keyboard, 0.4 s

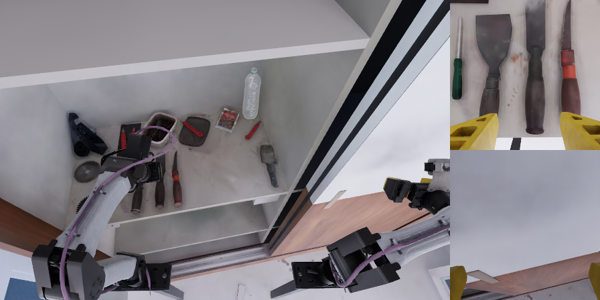R 512 596 306, -2 54 84, 100 4 -1, 94. L -259 735 404, -10 89 45, 98 2 18, 48. Camera 906, 1 82 57, 100 -1 0

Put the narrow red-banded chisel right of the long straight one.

esc
